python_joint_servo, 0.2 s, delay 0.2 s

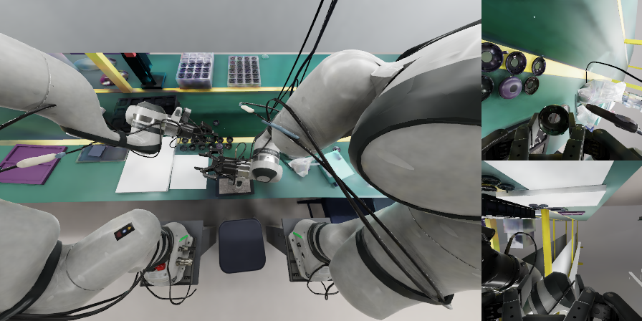R joints 33 22 7 -149 139 98 3, 312 180 178, 18 98 0, -98 18 1, 62. L joints 38 23 -37 -137 -66 130 43, 470 129 121, 4 -85 -53, 25 -51 83, 43. Camera 72 5 718, 41 -2 -91, -2 -100 1
right.servo_j([0.575, 0.389, 0.120, -2.605, 2.424, 1.707, 0.058])
right.gripper.move(0.062)
left.servo_j([0.663, 0.396, -0.638, -2.387, -1.147, 2.263, 0.747])
left.gripper.move(0.043)

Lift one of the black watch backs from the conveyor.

left.servo_j([0.889, 0.439, -0.537, -2.447, -0.972, 1.813, 1.071])
left.gripper.move(0.025)
